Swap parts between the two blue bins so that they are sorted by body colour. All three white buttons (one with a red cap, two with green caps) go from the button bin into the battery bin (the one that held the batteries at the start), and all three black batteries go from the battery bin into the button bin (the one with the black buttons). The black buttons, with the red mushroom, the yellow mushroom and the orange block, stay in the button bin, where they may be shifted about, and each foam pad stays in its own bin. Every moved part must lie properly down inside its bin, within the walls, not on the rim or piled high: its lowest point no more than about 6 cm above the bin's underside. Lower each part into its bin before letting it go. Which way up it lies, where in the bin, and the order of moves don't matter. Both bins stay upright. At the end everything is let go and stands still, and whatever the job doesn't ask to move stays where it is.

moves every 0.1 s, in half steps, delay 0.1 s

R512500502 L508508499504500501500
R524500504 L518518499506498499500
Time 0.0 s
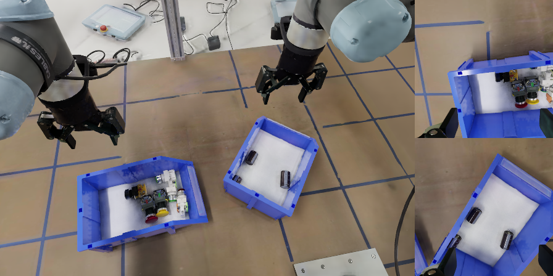C561 R547621339500600490600501507088 L436621308494599489599507513088

R559500510 L545544496518496501500
R591500514 L568566492526494501500
R632498521 L599596489538492501494
R662498524 L622618487547492500494
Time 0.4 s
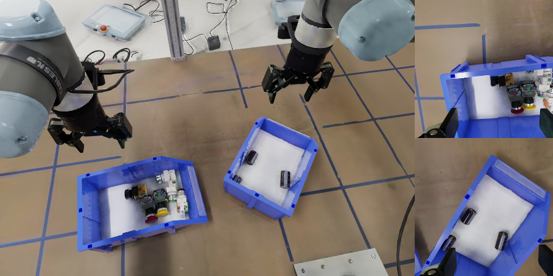C561 R555621340500600490600501507088 L441627308494600496599506515088

R686498529 L634638487553490501491
R700498531 L639650486555490501490
R706498532 L619650491547492500495
R710500531 L601648493541492499500
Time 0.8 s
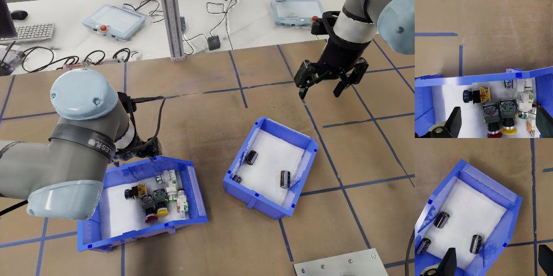C561 R577621344500600490600501507088 L457644307493598518598503520080

R696500528 L569624498529494499500
R680498528 L544600502518496499500
R642498523 L524566500510498500500
R611498517 L514540500
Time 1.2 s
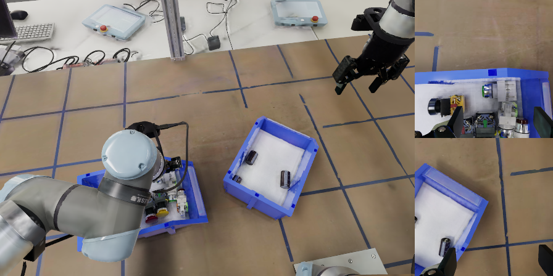C561 R600621348500599490600501507088 L465658307493596529597500523078

R571498512 L506522501
R543498508 L504510501
R524498504 L502504500
R511498504
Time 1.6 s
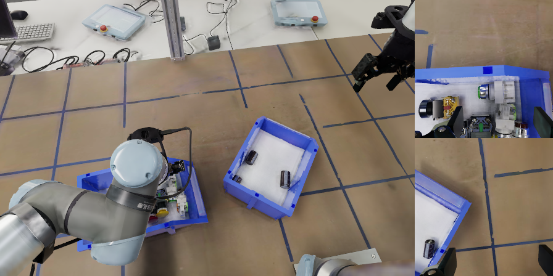C561 R608621349500599490600501507088 L466661307493595529597500523078

R508500503
R504500503
hold
hold
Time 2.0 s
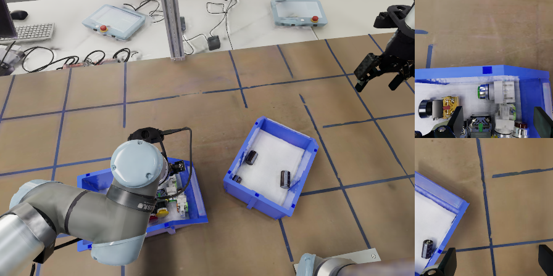C561 R609621349500600490600501507088 L466661307493595529597500523078

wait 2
L500510502
L499520504
L498548510500498500500
L498570514500496500500
L497592520500494500500
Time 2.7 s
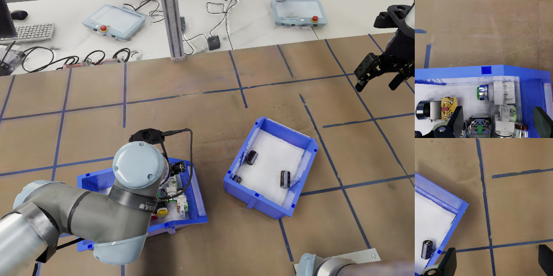C561 R609621349500600490600501507088 L466664308493595529597500523078

L494606521502492500500
L494604523502492500500
L492596523
L493578519
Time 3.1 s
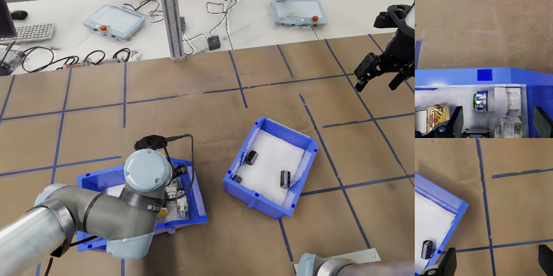C561 R609621349500600490600501507088 L466676310492595530597500526078

L493560517
L494540511
L497526508
L497514506500500500460
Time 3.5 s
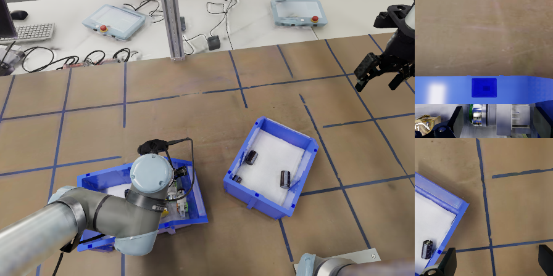C561 R609621349500600490600501507088 L465683312491595530596500527078

L497508504500500500460
L497504504500500500460
L498504502
L498502502500500500460
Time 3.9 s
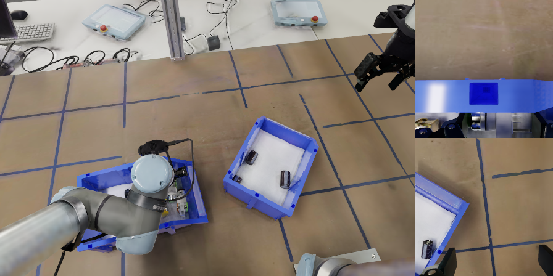C561 R609621349500600490600501507088 L465684312491595530596500527064

L498500502500500500460
L498488500500500500460
L498474498500500500460
L501438492
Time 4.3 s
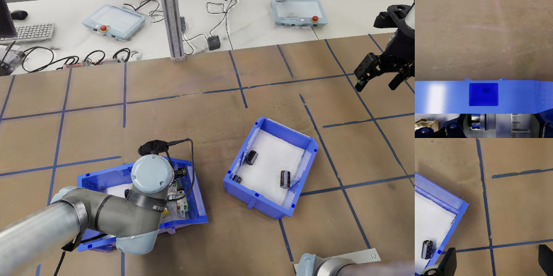C561 R609621349500600490600501507088 L465684312491595530596500527064

L502404488
L505376483
L508360477
L506374479
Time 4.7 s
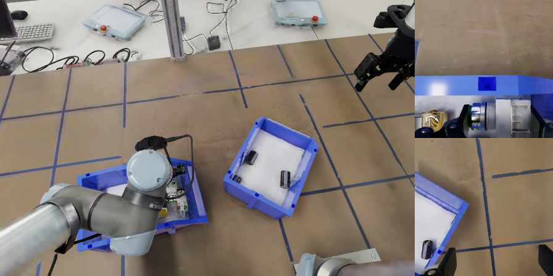C561 R609621349500600490600501507088 L466673311491595530596501527064

L505396481
L504428487
L501454492
L501474496
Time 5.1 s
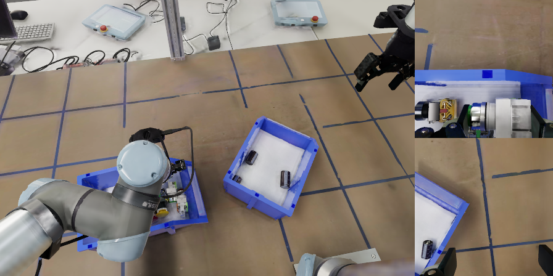C561 R609621349500600490600501507088 L466662308491595530596501527064

L500484500
L500490500
L500494502
L500494502
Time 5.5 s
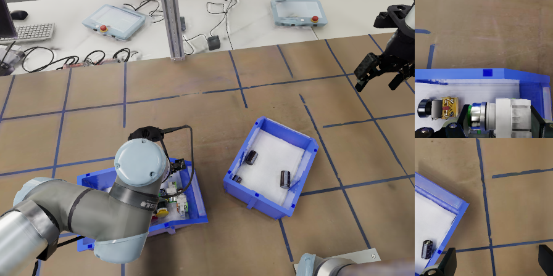C561 R609621349500600490600501507088 L466660308491595530596500527064

L500494502
L500494502
L500496502
L500496502
L500496502
L500496500
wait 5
L513498504498498500490
L525496508498494500490
L560490517496486497490
L591488524494478497490
L632480533493470495490
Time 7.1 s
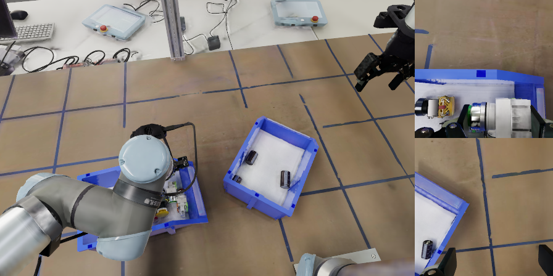C561 R609621349500600490600501507088 L471659309491595529595500530064

L663476541493462495490
L685472547493458495490
L699472549491454494490
L706470550491454494490
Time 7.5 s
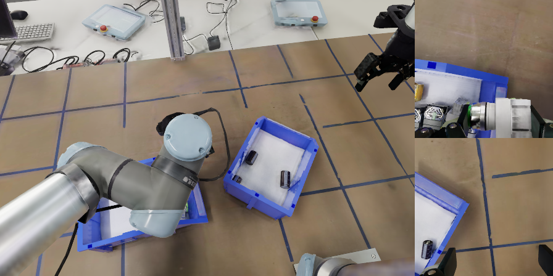C561 R609621349500600490600501507088 L490655315489596524589499545064

L708470551491452494490
L710472551491452494490
L710474551491452494490
L712482551491452494490
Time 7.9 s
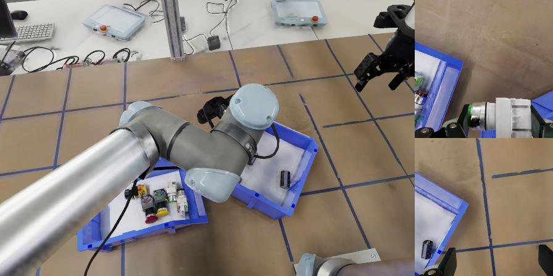C561 R609621349500600490600501507088 L515651322487597519578498562064

L712490551491452492490
L710512553491452492490
L706534554491452492490
L680572552491456494490
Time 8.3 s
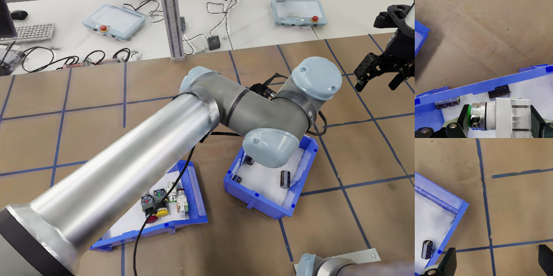C561 R609621349500600490600501507088 L541649329487598513564498577064

L654606547491462494490
L609640539492470497490
L570664531494480497490
L537660523496488499490
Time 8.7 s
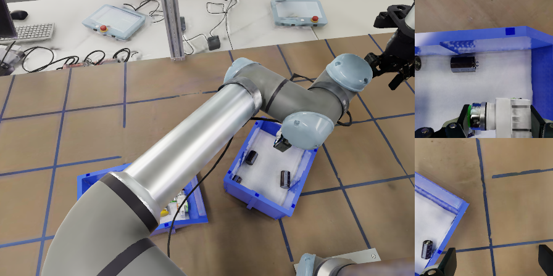C561 R609621349500600490600501507088 L558662334488599507552500585064

L513648517498492500490
L502620511
L495596505
L493566503
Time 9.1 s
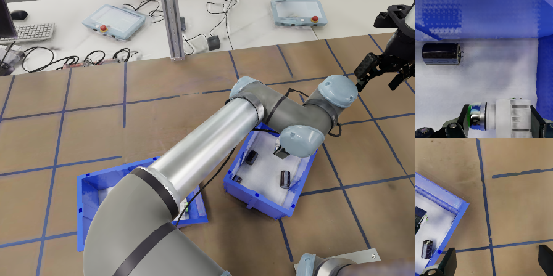C561 R609621349500600490600501507088 L560678336488599507549500587064

L495542503
L496528501500500500514
L498520502500500500512
L498514500500500500512
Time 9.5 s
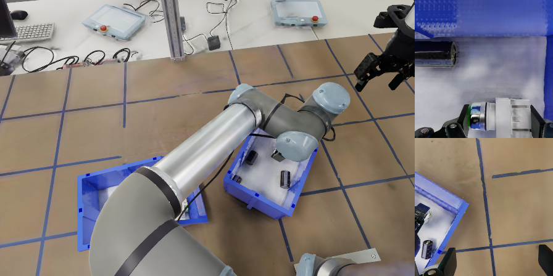C561 R609621349500600490600501507088 L559682336488599507549500587064

L498512500498500500512
L498498500498500500511
L498484500
L496450489496498497500
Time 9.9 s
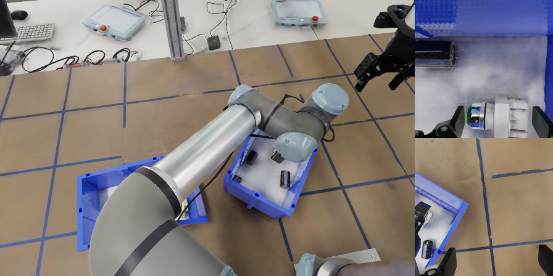C561 R609621349500600490600501507088 L559682336488599506549500587076

L498416479495496493500
L496398440490488478506
L495392404484482463506
L494406375480476454510
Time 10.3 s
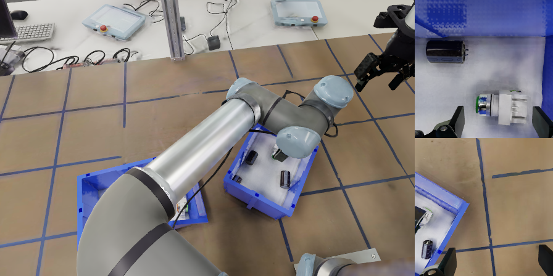C561 R609621349500600490600501507088 L559672332493600503547500588076

L494418361476474449510
L495438379479476456507
L495454402482480462506
L495470434488488476500
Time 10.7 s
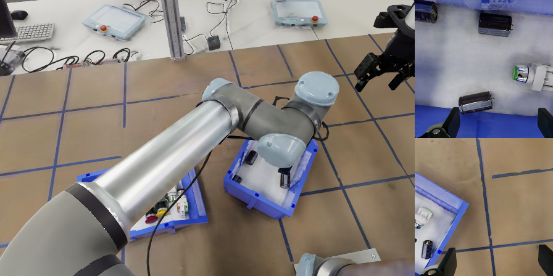C561 R609621349500600490600501507088 L559663317513599495537500593086

L497484461493492484500
L498492479497496491500
L498496489
L499500496
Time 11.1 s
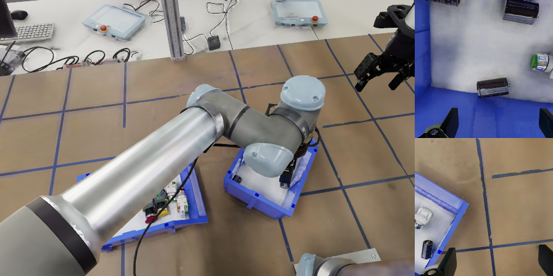C561 R609621349500600490600501507088 L558661312520598492535500594087

hold
hold
hold
hold
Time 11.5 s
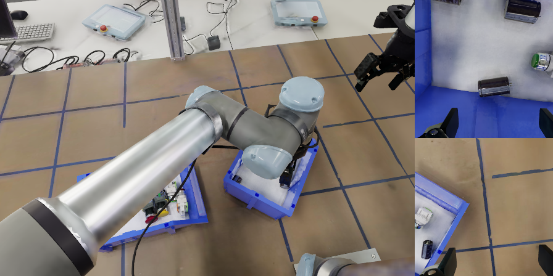C561 R609621349500600490600501507088 L558661311520598493534500594087

L502516500
L504530499
L513566496498502500500
L517600493
L522622490
L525630486
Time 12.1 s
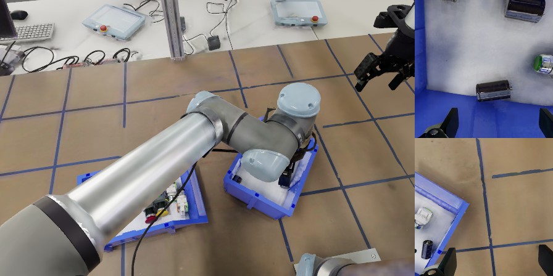C561 R609621349500600490600501507088 L560668311521598493535500594087

L522612488
L518594489
L514564492
L509544494
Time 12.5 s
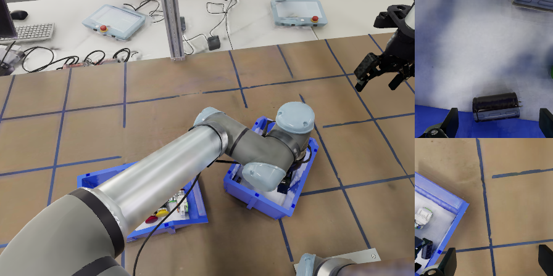C561 R609621349500600490600501507088 L562681310521598492535500594087

L505528495500502502460
L503518496500502502460
L503512496500502502460
L501510496
